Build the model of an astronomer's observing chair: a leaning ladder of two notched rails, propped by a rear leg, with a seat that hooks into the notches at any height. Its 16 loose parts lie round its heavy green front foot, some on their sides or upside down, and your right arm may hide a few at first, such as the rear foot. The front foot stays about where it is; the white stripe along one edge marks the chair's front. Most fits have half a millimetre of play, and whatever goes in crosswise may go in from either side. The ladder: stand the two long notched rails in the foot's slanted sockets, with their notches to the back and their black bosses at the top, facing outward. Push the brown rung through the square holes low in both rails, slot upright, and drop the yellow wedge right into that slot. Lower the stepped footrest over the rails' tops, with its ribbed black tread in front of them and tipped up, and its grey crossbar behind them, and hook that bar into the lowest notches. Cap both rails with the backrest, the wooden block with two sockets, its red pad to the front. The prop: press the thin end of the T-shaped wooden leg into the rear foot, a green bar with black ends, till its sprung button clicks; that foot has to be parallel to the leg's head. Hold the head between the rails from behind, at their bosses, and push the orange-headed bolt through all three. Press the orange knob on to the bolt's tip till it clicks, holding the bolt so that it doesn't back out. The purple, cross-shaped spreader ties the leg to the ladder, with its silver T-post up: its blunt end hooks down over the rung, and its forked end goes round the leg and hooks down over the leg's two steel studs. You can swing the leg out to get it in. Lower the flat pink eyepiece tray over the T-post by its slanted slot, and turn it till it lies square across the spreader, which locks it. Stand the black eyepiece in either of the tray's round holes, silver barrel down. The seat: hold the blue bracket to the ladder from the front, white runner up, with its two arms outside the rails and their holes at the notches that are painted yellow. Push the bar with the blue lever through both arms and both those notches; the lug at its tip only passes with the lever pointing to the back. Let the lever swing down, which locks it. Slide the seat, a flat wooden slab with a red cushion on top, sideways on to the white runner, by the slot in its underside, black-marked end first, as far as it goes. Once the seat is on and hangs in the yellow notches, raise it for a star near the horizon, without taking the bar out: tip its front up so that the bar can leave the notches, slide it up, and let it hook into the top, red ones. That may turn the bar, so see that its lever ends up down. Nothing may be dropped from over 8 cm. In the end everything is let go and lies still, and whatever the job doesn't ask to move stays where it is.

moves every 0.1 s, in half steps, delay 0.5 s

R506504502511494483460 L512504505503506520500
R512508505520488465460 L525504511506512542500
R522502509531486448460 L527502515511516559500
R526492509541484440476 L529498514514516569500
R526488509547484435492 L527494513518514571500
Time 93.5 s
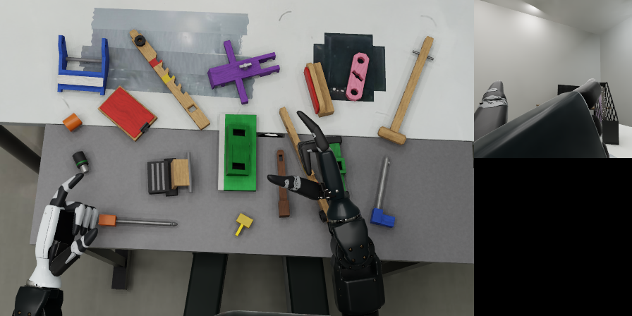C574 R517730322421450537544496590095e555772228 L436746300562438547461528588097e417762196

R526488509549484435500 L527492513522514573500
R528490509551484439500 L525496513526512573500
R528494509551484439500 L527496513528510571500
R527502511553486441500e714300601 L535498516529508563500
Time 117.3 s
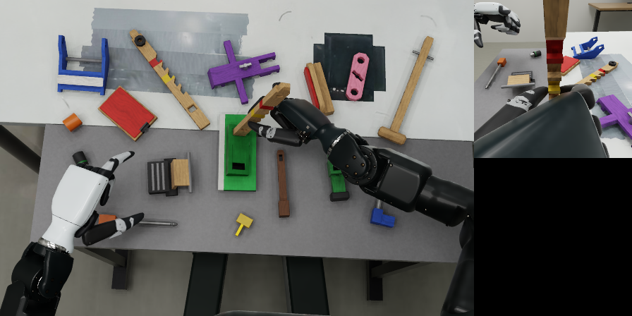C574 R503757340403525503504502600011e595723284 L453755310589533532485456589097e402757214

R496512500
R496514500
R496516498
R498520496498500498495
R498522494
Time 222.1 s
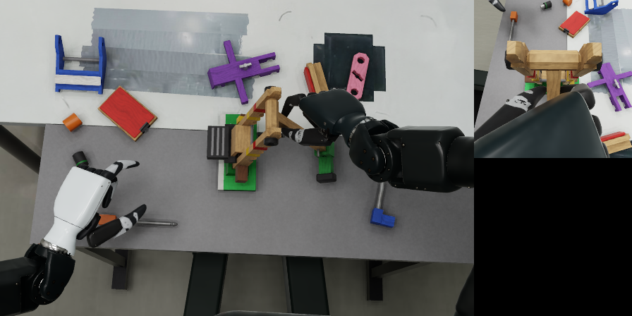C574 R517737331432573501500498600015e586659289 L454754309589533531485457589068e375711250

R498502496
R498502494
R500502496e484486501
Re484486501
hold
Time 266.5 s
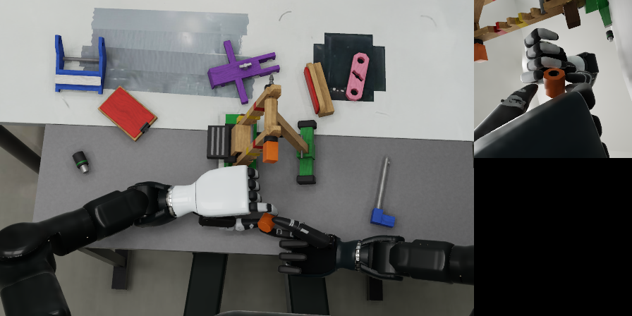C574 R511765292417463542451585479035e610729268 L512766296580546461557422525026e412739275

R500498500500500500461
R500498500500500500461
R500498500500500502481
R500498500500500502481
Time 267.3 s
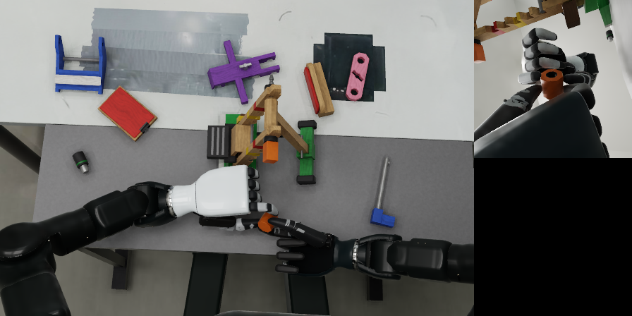C574 R510764292417463542452585479025e609729268 L512766296580546461557422526026e412739275

hold
L500500500500500500516
L500500500500500500516
L500502500500500500511
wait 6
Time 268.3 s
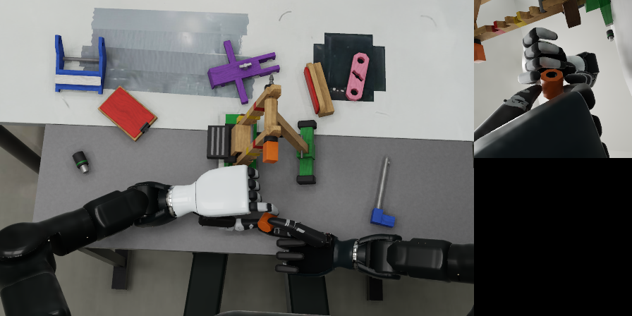C574 R510764292417463542451585479025e610729268 L512766296580546462557422526029e412739275

hold
R524500471 L500498500
R547502443 L498498502500498500500
R573470484510496491490 L474478505496496498500
R590448539519494483490 L450458511492494496500e452446511
R583424596539494474490 L456456506469484484500e456464498
R568422621548494465490 L470466502451478475500
R545424628558492459490 L483478491436478469500
R529426629566490454490 L487482485430478468500
R512434616570490454490 L491480484428482468500e488524467
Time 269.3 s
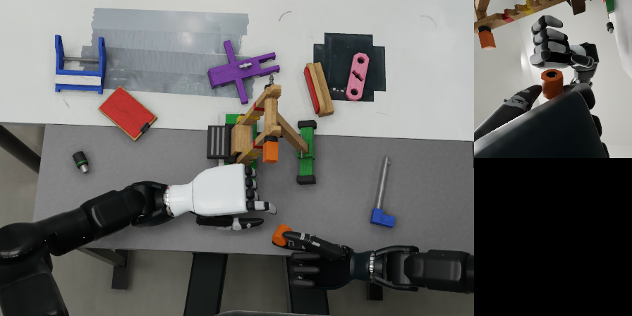C574 R518761287415463538454586480025e616723265 L510764296581544462556422528030e410738274

R502444606570490456490 L495478484428486468500e490520470
R493454591570492458490e466430540 L495476488428490470500
R486458583570494460490e464436536 L495472488428492468500
R482464567570494460490 L497472486430498468500
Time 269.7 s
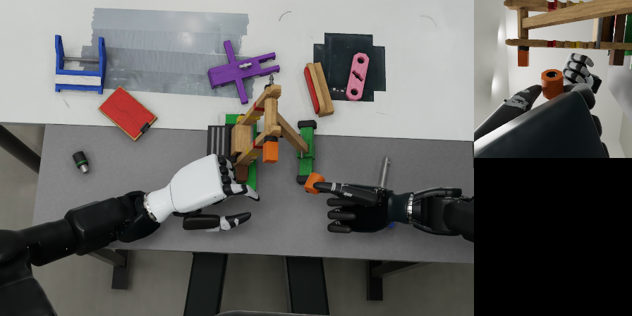C574 R530748309406475522477597509025e620703270 L504756299593514465534431563030e404737271

R477468561570494462490 L499472486428502468500e494528456
R475476551568494466490 L499470488430504466500e493532450
R474482547568494466490 L496466492430502462500
R476488543568494468490 L499470490432506462500
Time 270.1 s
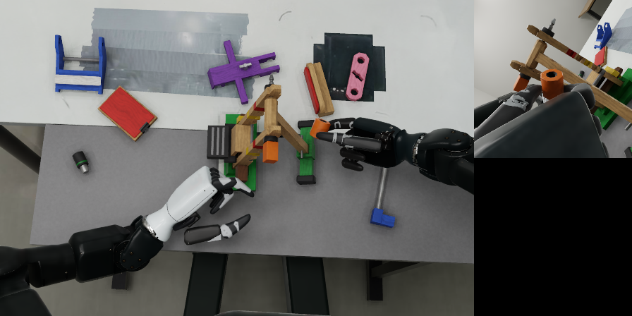C574 R531739329401499510505584555025e615689277 L503751298595476479512467594030e402741265

R476490543571494470490 L503468490434510459500e504526462
R476496537571492472490 L504466492436514455500e508532456
R476504533569492472490e473538521 L500466492437512453500
R476508529567490474490e473546519 L500468494439512453500
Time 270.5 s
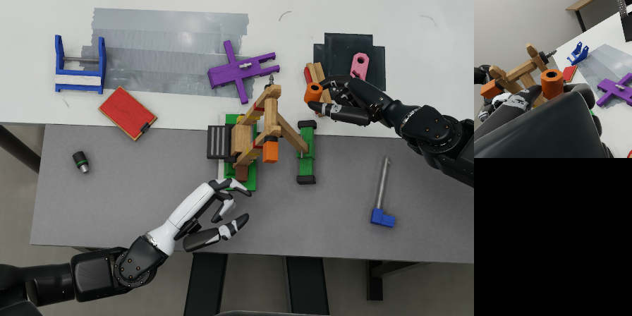C574 R528733342403521513520541589025e609683282 L502747298586449500510517598030e401745258

R478512529567490474490 L504466494441514451500e516530461
R478512529567486474490 L504464496443514449500e525540451
R475512525567482474490 L502466496443514445500
R477514523567480474490 L504470498445514445500
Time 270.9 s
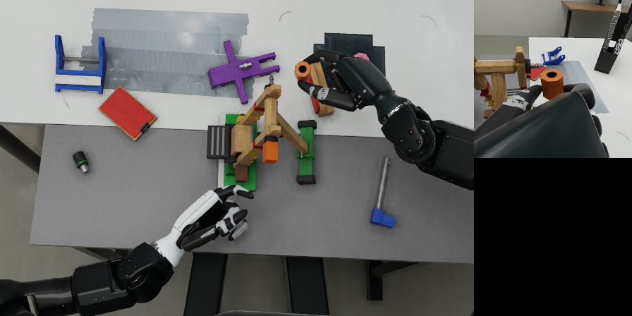C574 R524728351408532523519484597025e604685286 L502742297570433525527557578030e402749253

R475516521567478472490 L508472498447514445500e542540458
R475516517565474471490e457550514 L512476501449514443500e553546451
R475514513562470469490e453550515 L510482505449510439500
R485510511553474475490 L517490519455508444500
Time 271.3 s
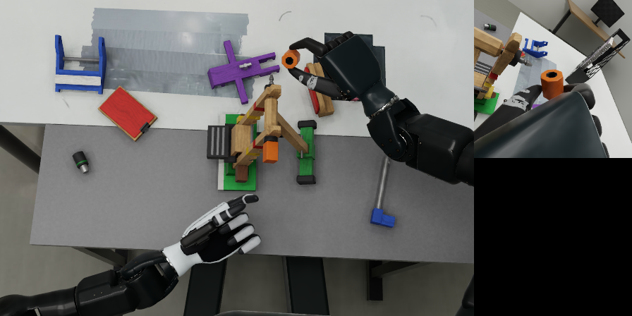C574 R520727357411534532502435576025e598692290 L502738297549429551556570544030e405755246

R484506505547476475490 L523498527459508450500
R485506487533480478490 L524488545476504467500
R489504475521486483490 L521476559491500484500
R497502480512494491490e518502493 L510474542500500494500
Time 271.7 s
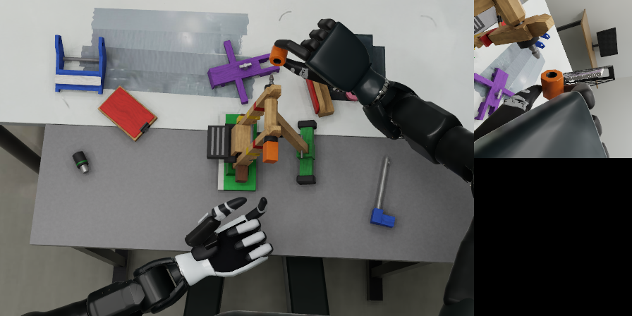C574 R515727360413537532474409534025e589698294 L504734297529439573584553511030e413761240

R504500494e518510493 L503480516
R510502505 L500492502
R508510502 L500496500
R504508500 L500496498
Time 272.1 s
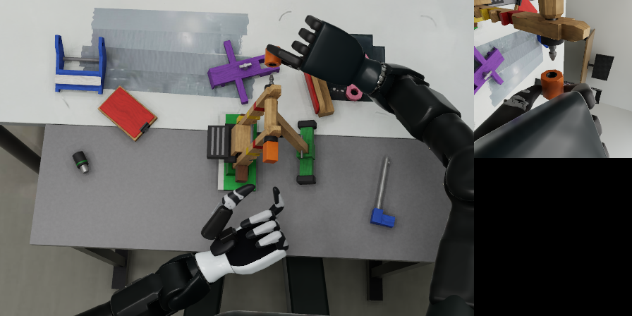C574 R512728359414541529457410502025e583701296 L509734304517452586596528497030e422766239

R504508500
R504506500
R502504500
hold
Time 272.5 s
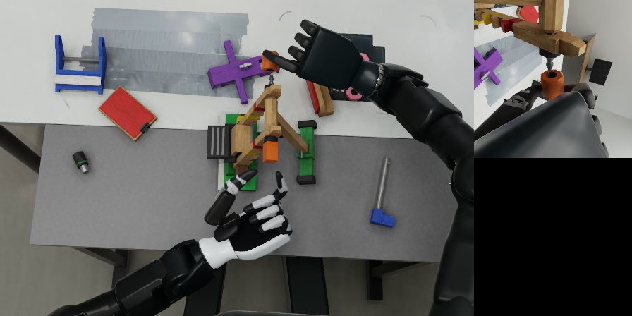C574 R511727357414542529456410497025e584701295 L509732308516451586596527497030e424765243

hold
hold
L503494512
L505490520500498502500
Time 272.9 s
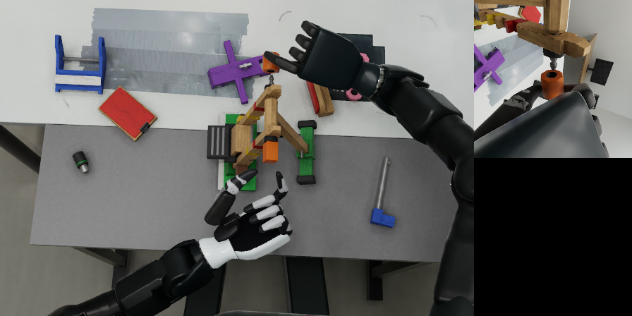C574 R512728357414542529455411498025e584701295 L509732308516452586596527497030e425765243

L505486522
L503490516
L503494514
L503496516
L503494516
L501494514
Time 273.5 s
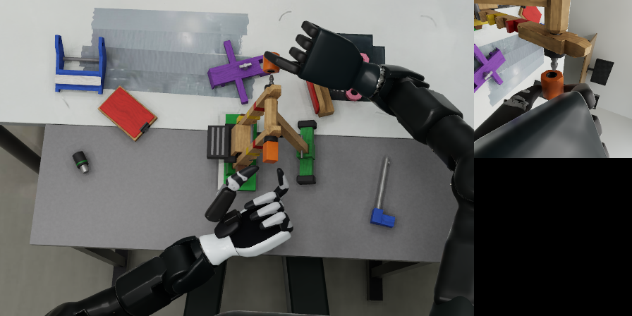C574 R512728357414542529455411498025e585701295 L510730309517452586596527497030e425765245

L501496512
L501498512
L501498510
L500500506
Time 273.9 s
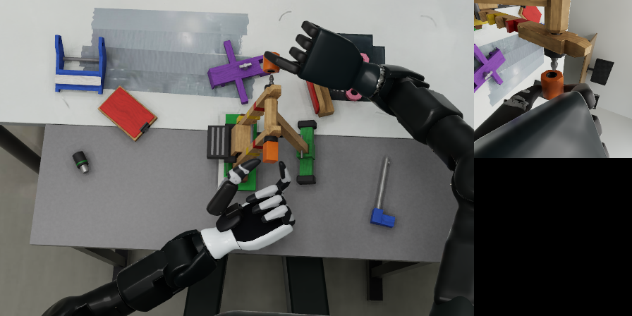C574 R512728357414542529455411498025e585701295 L510729311517451586596527497030e426765247

hold
hold
hold
L500502502498500502467
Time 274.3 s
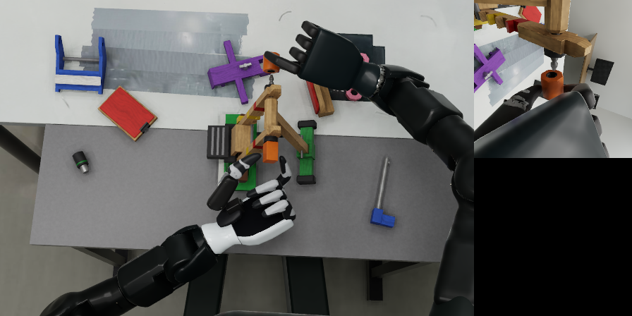C574 R512728357414542529455411498025e585701295 L511728313516451586596527497030e426764249

L500500502498500502467
L500500500500500500486
L500500500500500500486
L500500498500500500486
hold
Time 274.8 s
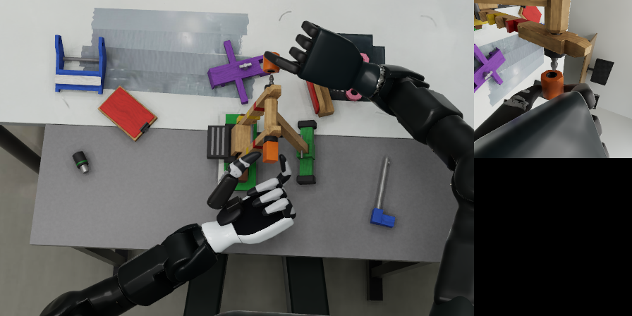C574 R512728357414542529455411498025e585701295 L511728314516452586596528497025e427764249

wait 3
R500498500486502501490 L498500504
R498494500472504501490 L498502506500504500490
R500492496480502503490 L498502504
R500490494 L498502504
R502496492
R501498488
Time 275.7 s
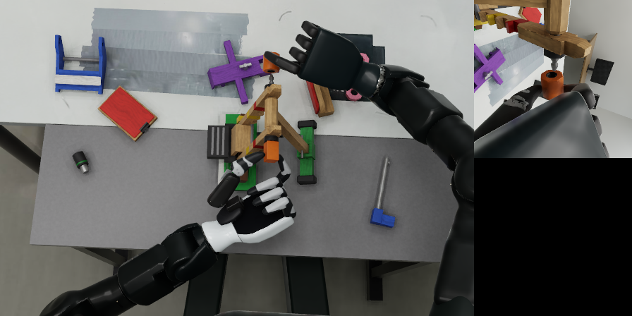C574 R512729357414543528455411500025e585701295 L511728314516452586596528497019e426764249

R501498488e520510491
R501496488e520510491
R501498486
R499502484
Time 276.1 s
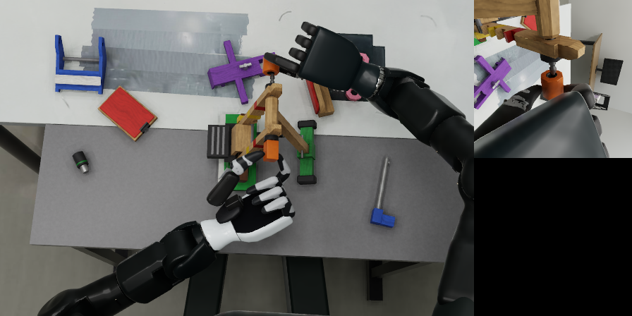C574 R512729356415546524455411509025e587700295 L511728314518452586596528496019e426763250

R497502484
R499500484
R499500484
R499502482
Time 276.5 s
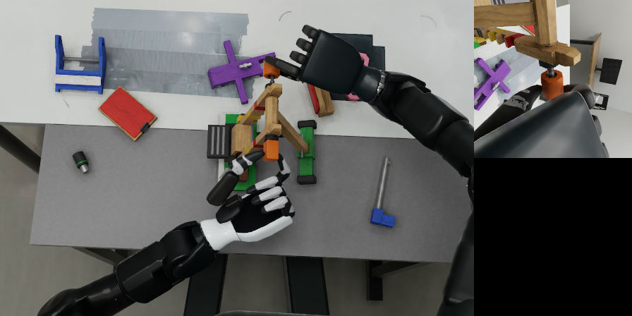C574 R512728354414545525456411510025e590700293 L511728314518452586596527496019e426763250

R495502482498496500490 L498502506498498502490
R493504482496494500490 L497502510498496502490
R493504484496494500490e504512496 L495504512
R491502484498494500490e504514496 L493506512498494500490
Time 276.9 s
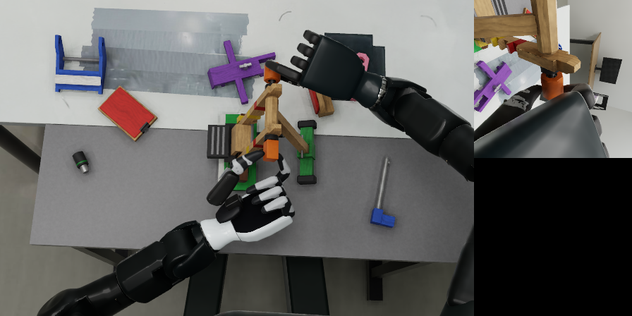C574 R512728352415545526456411510025e592700292 L511728314518452586596527496019e426763250

R493504482496494502490 L491506515496494500490
R491506480496492502490 L489506519496492502490
R491506480496492502490 L489506519496492502490
R491502482498494502490 L489506519498494502490
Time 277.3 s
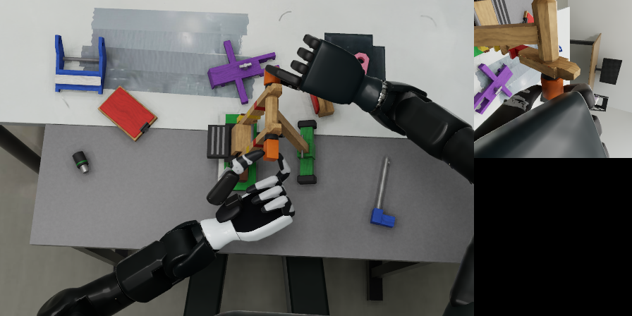C574 R512728351415546525455411510025e593700292 L511728315518452586596528496019e426763250

R493502486 L491506513
R496500492498496502490 L494502506500496500490
R498500496498498502490 L496500502500498500490
R498500494 L496502504
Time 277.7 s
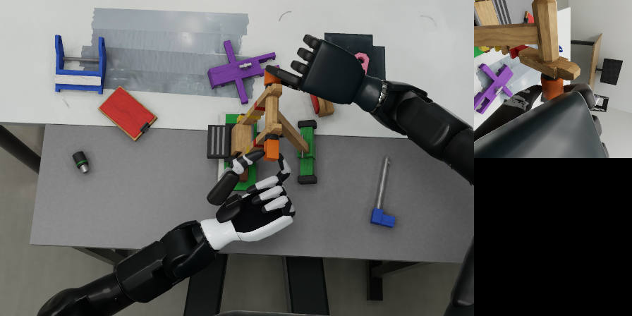C574 R512728351415546525455411510025e594701291 L511728315518453586596528496019e426763250

R498500498 L498500500
R500498502500500500490 L500500496502500500490
hold
hold
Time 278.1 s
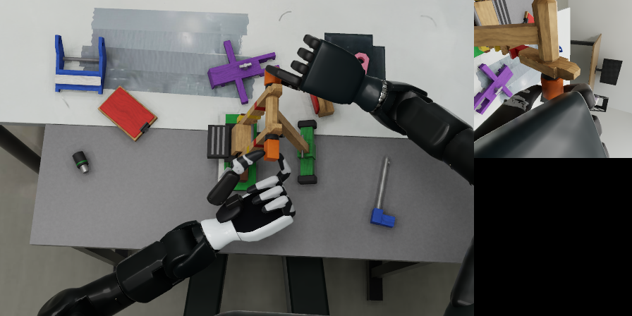C574 R512728351415546525455411510025e594701291 L511728315518453586596528496019e426763250

hold
hold
R498500498500500502521
R498500498498500502521
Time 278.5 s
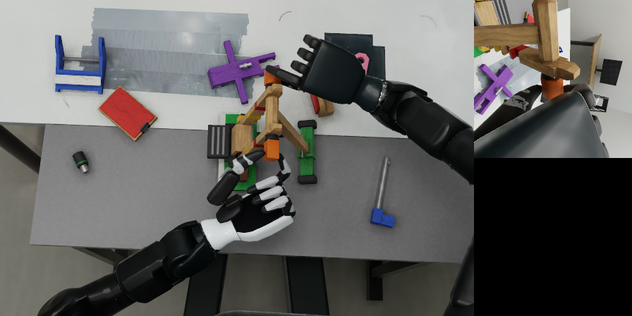C574 R512728351414546525455411510025e594701291 L511728315518453586596528496019e426763250

R500500500498500500513
R500500500500500500505
hold
hold
hold
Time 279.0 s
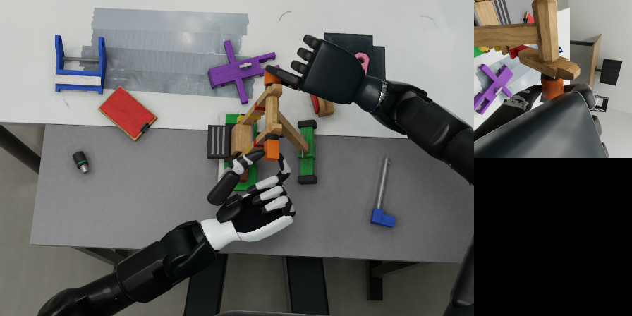C574 R512728350414545525455411510028e594701291 L511728315518452586596528496019e426763250

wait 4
L500500500500500500519
L500500500500500500519
L500500500500500500513
L500500500500500500505
hold
hold
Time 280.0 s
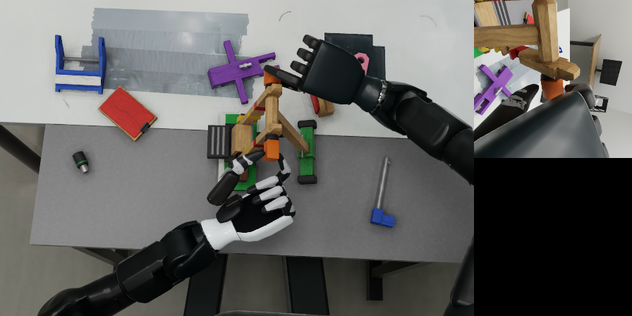C574 R512728350414545525456411510033e594701291 L511728315518452586596528496019e426763250

hold
hold
hold
hold
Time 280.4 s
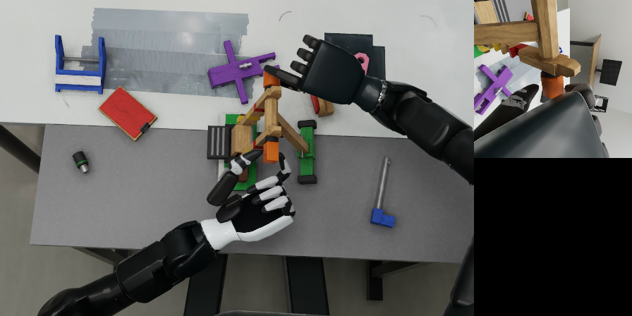C574 R512728350414545525456411510033e595701291 L511728315517452586596528496025e426763250

R526482493 L493532490502498502500
R551464485502500498500 L487564479506498504500
R578480492519502473500 L465568480525486519500
R590506501533504448500 L445552483546474534500
R579542514539504440500 L425530492552470539500
R565566525541502440500 L416522498552468541500
R548596530539502440500 L412514503554468543500
R538612532537502440500 L414512505554470545500
R524616533535500442500 L418510504553472549500
